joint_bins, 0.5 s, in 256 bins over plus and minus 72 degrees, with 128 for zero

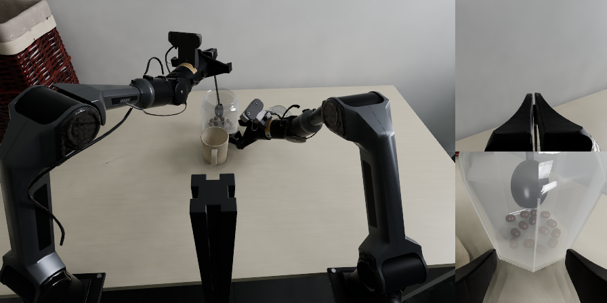R joints 12 137 -77 -65 -41 34, 489 -59 28, 51 72 -48, 82 -57 0, 79. L joints -32 118 -84 -13 -25 4, 537 9 268, 90 -42 -8, -41 -90 13, 3. Camera -154 -5 651, 66 -3 -75, -3 -100 2

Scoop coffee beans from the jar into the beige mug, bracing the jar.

128 128 128 128 128 128 205 115 132 138 89 101 164 0
